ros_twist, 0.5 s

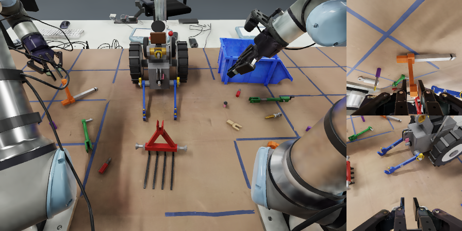R 430 -226 207, 22 54 -81, 93 -37 1, 18. L 576 420 107, -52 -48 -71, 70 -72 -2, 22. Camera -127 -1 562, 71 -5 -70, -5 -100 1

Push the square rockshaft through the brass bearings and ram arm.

right_twist: {linear: {x: -0.001, y: -0.001, z: 0.002}, angular: {x: 0.00, y: 0.00, z: 0.00}}
right_gripper: {position: 0.018}
left_twist: {linear: {x: -0.001, y: -0.001, z: 0.004}, angular: {x: 0.00, y: -0.01, z: -0.01}}
left_gripper: {position: 0.022}
